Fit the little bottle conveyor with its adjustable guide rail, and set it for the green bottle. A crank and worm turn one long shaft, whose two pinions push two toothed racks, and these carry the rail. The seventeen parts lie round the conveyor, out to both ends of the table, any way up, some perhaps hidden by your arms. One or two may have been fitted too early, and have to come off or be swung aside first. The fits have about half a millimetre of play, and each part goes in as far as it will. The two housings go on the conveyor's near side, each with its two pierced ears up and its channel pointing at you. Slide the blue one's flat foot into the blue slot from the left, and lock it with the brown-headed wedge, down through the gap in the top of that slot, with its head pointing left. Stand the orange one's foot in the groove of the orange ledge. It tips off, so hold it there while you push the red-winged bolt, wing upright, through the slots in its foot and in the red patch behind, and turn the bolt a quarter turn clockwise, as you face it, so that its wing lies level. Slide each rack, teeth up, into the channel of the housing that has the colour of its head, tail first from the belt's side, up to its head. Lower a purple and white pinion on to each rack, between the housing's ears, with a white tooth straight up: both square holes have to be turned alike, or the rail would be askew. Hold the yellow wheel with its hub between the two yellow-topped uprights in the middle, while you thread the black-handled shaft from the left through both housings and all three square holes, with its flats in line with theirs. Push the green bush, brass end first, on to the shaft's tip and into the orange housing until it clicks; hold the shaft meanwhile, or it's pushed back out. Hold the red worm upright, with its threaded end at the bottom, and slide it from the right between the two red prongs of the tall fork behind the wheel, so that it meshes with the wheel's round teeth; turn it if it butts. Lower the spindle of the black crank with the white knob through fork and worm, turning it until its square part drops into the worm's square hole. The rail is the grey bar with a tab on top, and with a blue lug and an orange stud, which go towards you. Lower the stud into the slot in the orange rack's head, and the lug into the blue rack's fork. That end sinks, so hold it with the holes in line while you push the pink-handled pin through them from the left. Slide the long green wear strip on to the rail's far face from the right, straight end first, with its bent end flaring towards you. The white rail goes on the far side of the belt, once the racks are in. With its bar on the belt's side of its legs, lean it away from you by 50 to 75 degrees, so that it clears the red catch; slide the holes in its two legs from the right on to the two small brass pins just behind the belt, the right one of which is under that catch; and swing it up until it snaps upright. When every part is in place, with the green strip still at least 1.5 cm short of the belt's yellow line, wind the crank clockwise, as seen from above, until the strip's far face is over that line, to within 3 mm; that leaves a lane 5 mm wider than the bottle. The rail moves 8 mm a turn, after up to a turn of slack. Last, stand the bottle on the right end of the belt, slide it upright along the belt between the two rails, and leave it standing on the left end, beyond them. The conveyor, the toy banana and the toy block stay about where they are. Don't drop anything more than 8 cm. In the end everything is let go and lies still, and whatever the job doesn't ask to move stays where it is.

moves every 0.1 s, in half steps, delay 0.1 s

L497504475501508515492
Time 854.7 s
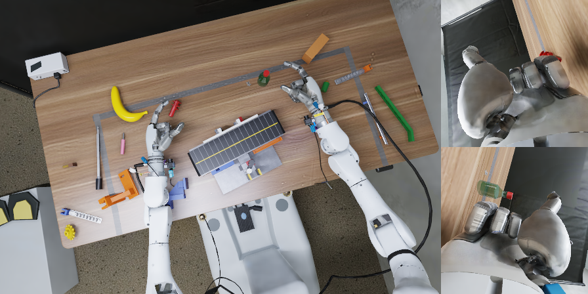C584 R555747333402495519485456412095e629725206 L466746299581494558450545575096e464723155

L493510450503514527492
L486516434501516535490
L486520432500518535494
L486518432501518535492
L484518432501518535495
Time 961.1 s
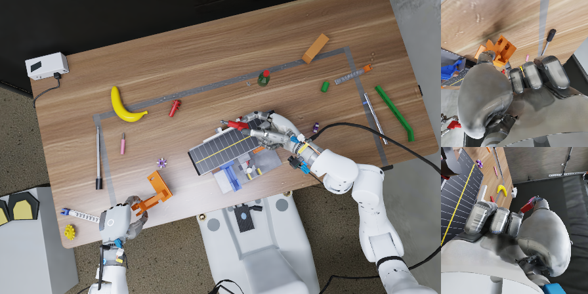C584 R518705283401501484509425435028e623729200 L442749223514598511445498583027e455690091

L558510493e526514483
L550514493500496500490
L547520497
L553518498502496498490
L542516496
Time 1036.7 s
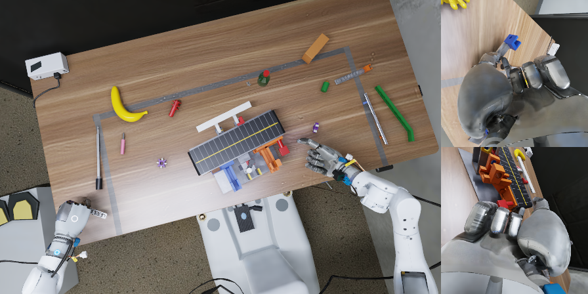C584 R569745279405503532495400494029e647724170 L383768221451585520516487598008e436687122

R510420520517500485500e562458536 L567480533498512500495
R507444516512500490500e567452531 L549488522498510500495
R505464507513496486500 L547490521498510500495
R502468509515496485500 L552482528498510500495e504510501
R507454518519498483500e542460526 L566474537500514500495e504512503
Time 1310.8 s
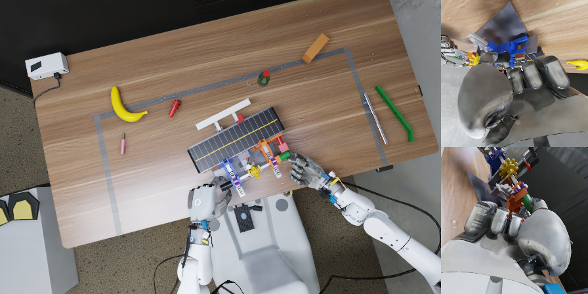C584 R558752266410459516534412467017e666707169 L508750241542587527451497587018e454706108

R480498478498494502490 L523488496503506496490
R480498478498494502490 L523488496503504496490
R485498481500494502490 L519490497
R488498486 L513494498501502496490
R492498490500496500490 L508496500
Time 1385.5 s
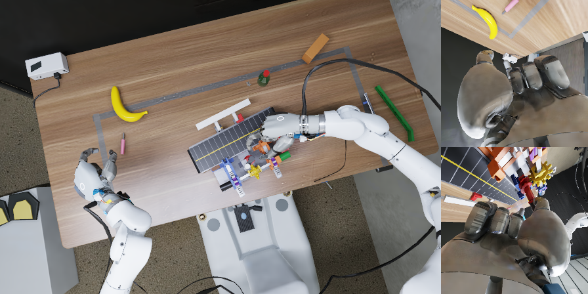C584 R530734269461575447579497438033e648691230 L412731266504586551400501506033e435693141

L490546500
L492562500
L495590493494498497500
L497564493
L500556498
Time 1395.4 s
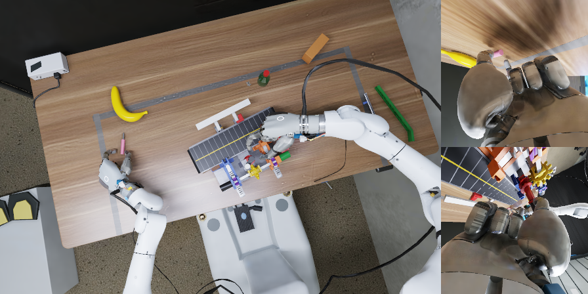C584 R530734269461575447579497438033e648691230 L409779271501587550400500503033e449712149

L502510509
L500512508
L500512508
L501508506500500498466
L501502504500500498466
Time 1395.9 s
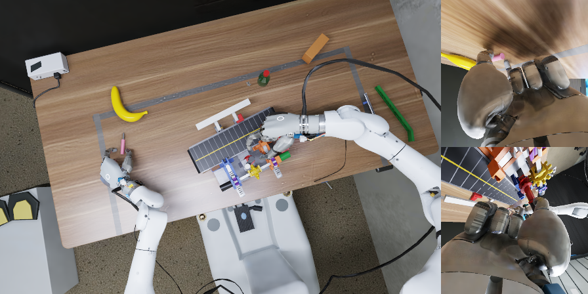C584 R530734269461575447579497438033e648691230 L408782273501587550400500503021e450713151

L502504500500500498493
L502502498500500498495
L502502498500500500495
L502502498500500500495
L502504498
L502504498
L500504498
L501502496
L501502496
L500504498
L500504498
hold
L502502498
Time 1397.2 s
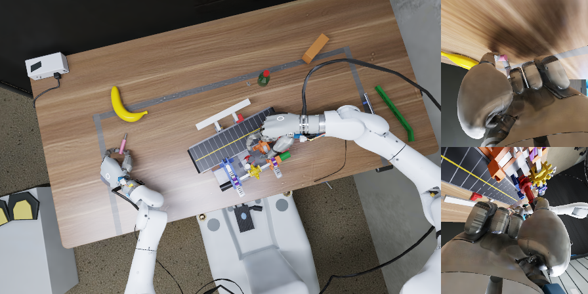C584 R530734269461575447579497438034e648691230 L409782274501586551400500503008e449713150

L500502498
L500502498
L500502498
L502502498
L505474497
L509446496
L531440490498510500495
L552456481496520497495
L564472474494522497495
L535484478496512499495
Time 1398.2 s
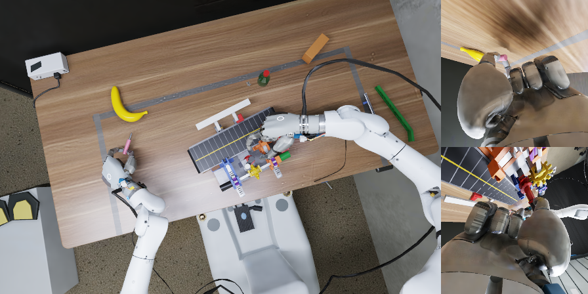C584 R530734269461575447579497438034e648691230 L417771272508587549401503511008e446709146

L539488479496514499495
L553484478494518497495
L566478474494522497495
L540484481498514500495
L541486479496514499495
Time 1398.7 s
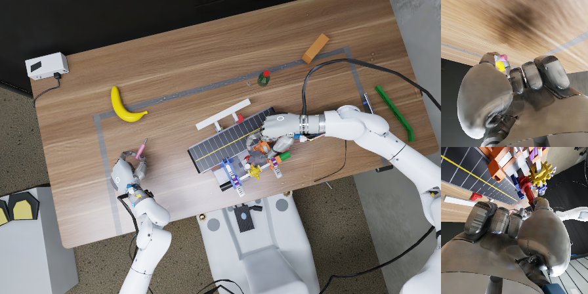C584 R530734269461575447579497438034e648691230 L430766268517588545403505526008e441702139

L555484478494518497495
L566476476496522497495
L542486482498516500495
L543488480496516499495
L555482478494518499495
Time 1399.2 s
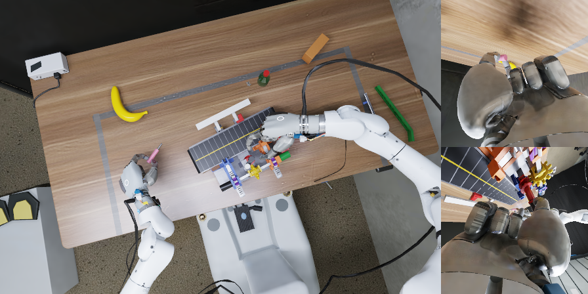C584 R530734269461575447579497438034e648691230 L442763264524589540408508538008e438697135

L567474478496522497495
L542484484496514499495
L542488482496514499495e497488483
L557482478496518497495e497486481
L572480473495522495495
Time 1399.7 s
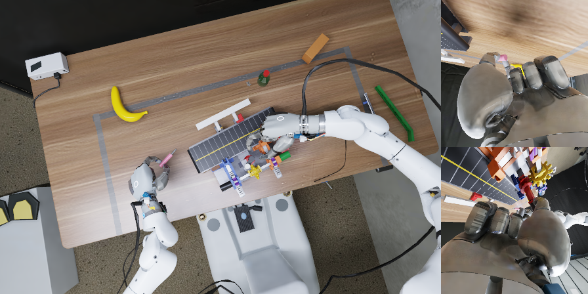C584 R530734269461575447579497438034e648691230 L454757260531589533414511550008e435691132

L547494476494516497495
L544488482496516499495
L555482480496518499495e501494486
L570476477496522497495e503496484
L548490481496514497495
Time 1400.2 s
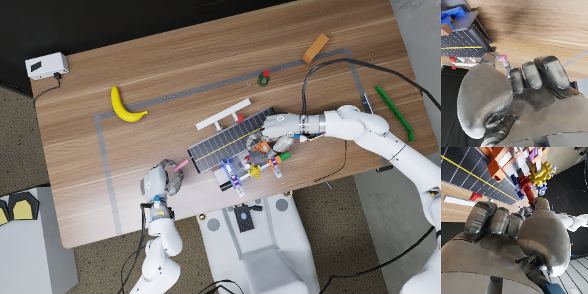C584 R530734269461575447579497438034e648691230 L470751256538589525425514564008e434686130

L549500479494514497495
L547490487496514497495
L549486487498514498495e505512493
L540486491498512498495e510520490
L532494490499508496495
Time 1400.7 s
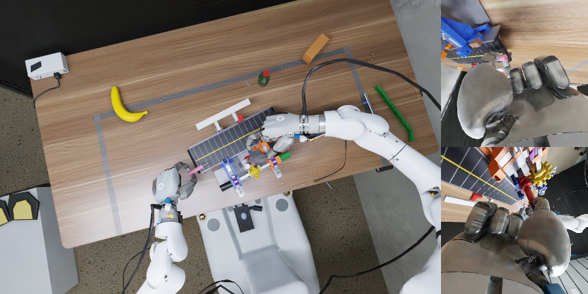C584 R530734269461575447579497438034e648691230 L479750253542589518432517571008e434686129

L527504495
L520504504
L519504506e511532506
L514496511502502500495e511532504
L517502507
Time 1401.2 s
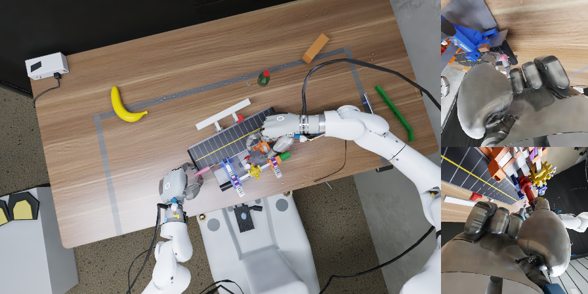C584 R530734269461575447579497438034e648691230 L485751252543589516435518573008e436691129

L517504507
L513502509
L507496507
L503494505
hold
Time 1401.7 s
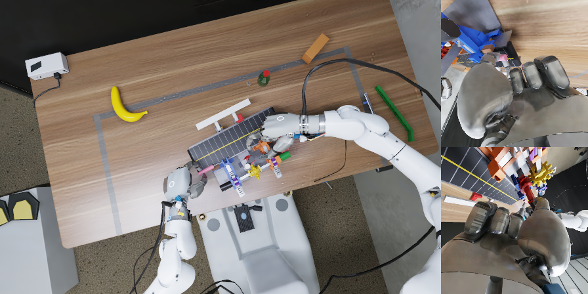C584 R530734269461575447579497438034e648691230 L487752253543589516435519573008e438695130

hold
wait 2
L502506498502502500495
L502512498504504499495
L501518496504504499495
L497522495
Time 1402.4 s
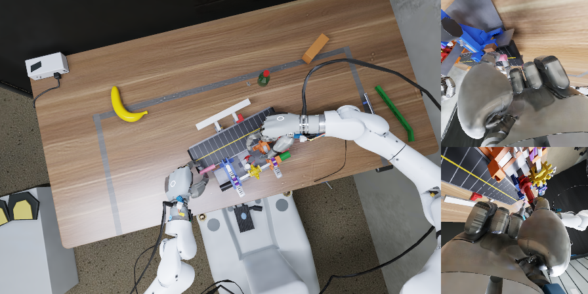C584 R530734269461575447579497438034e648691230 L489752254544588517437517575008e438695130

L498520498502502500495
L500512500
L498508500e506508491
L498504498e505508493
L500504498
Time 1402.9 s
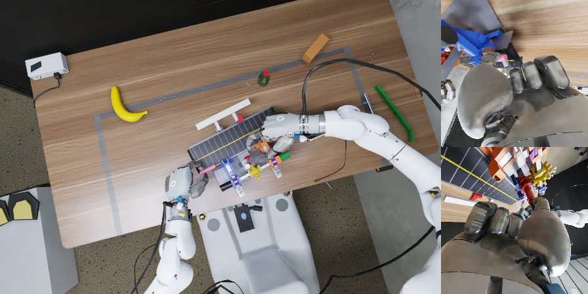C584 R530734269461575447579497438034e648691230 L489755254544588518438516577008e438695128

L498504498
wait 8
L502498502
L504498503
L505498505
L507498505
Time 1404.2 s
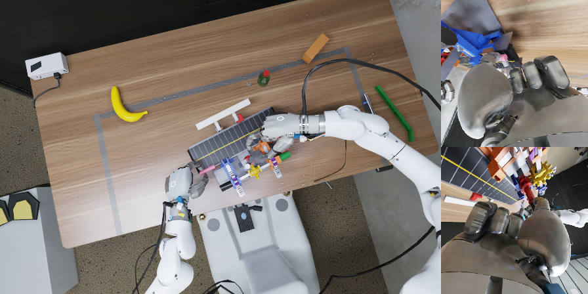C584 R530734269461575447579497438034e648691230 L489755254544588518437516576008e439696128

L509498506
L509496506
L507496503
L508496501
L508496500
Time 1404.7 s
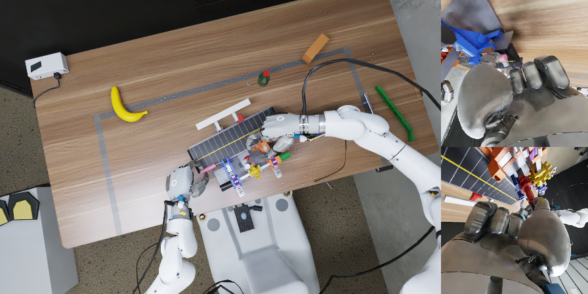C584 R530734269461575447579497438034e648691230 L489755254544588518437516576008e439697129

L508496500
L508496500
L508496501
L508496501
L508498501
L508498500
L508496500
L508496500
L508498500
L508498500
L503496496
L500494492
L500496492
L501502494
L500504498
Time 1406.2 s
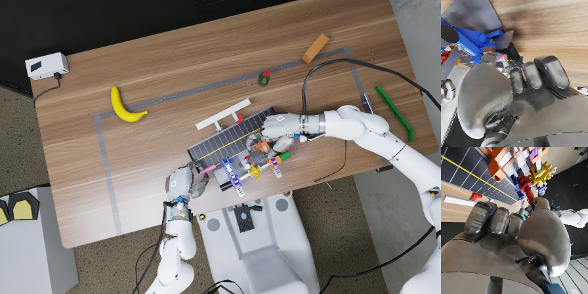C584 R530734269461575447579497438034e648691230 L489754254545588518437516576008e439696128

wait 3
L500500498
L500498498
L502498500
L504498503
L506498503
L506496503
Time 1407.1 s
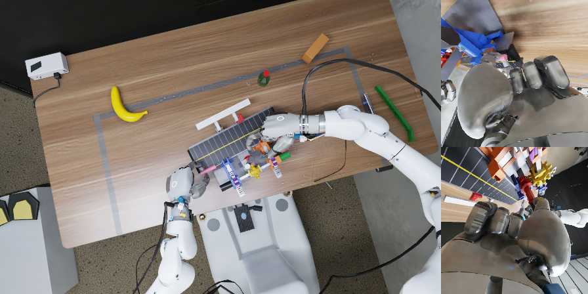C584 R530734269461575447579497438034e648691230 L489755253544588518437516576008e439696128

L506498503
L507498503
L506498503
L504498501e507510497
Le505508495
